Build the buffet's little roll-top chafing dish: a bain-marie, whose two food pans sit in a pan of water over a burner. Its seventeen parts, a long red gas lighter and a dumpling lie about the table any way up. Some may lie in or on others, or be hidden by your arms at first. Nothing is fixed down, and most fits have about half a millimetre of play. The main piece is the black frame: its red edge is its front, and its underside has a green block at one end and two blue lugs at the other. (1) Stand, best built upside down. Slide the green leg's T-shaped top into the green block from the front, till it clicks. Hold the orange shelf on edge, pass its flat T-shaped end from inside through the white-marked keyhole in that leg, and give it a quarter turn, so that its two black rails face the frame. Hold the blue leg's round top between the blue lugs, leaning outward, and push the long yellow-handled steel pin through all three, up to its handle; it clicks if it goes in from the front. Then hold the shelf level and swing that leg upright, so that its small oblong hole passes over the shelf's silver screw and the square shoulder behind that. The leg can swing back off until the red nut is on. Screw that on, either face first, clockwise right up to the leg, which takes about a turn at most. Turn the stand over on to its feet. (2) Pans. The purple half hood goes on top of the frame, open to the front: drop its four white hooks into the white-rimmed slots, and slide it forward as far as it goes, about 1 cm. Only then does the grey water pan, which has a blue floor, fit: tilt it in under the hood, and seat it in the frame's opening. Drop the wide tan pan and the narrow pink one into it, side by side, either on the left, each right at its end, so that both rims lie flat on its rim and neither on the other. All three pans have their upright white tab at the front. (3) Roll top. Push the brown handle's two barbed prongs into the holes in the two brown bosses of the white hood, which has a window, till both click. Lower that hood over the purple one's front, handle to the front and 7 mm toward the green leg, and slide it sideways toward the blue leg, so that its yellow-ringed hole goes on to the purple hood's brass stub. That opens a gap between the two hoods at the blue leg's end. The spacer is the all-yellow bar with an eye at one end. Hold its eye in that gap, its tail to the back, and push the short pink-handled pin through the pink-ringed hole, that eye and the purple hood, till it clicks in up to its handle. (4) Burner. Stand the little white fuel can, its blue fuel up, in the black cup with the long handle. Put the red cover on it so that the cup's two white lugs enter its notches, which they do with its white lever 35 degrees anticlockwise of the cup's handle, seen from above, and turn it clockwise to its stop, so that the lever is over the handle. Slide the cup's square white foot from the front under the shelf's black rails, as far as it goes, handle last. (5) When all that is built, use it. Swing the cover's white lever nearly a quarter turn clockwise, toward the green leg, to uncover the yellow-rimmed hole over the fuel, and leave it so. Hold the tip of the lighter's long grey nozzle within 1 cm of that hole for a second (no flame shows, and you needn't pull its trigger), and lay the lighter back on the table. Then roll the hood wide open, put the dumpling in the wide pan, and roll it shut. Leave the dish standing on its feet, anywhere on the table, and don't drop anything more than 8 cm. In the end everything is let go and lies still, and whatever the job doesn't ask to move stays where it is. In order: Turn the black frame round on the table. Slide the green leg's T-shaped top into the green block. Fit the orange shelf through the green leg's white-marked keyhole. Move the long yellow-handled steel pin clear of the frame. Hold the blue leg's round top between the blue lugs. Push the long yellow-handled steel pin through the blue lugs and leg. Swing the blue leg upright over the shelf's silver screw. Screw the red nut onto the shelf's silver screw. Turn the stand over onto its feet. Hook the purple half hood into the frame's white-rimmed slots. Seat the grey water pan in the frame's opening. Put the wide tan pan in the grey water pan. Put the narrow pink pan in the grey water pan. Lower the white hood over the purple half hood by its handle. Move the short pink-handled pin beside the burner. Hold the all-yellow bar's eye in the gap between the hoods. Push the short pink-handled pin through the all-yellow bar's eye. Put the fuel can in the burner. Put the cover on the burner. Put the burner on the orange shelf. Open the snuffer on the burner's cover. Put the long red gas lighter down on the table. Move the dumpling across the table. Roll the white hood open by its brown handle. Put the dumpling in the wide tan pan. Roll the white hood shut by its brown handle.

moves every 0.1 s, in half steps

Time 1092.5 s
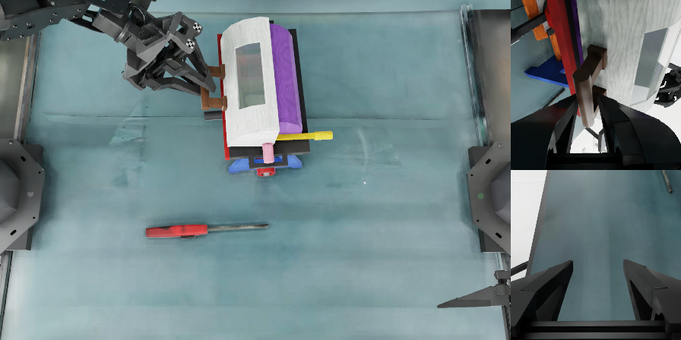C576 R561664234410544500501501600044 L481656321574560469562422498016

L495518507496494488500
L497520505495496489500
L497522505497496490500
L498524506497496490500
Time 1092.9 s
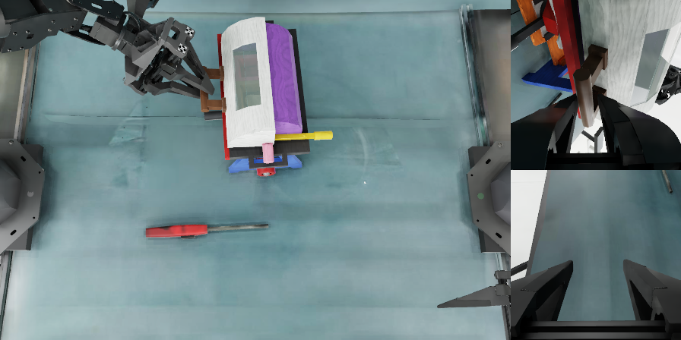C576 R561664234410544500501501600044 L481658321579554470556417498016

L498524506496496492500
L498524506497498490500
L497524505497498490500
L498518503495498494500
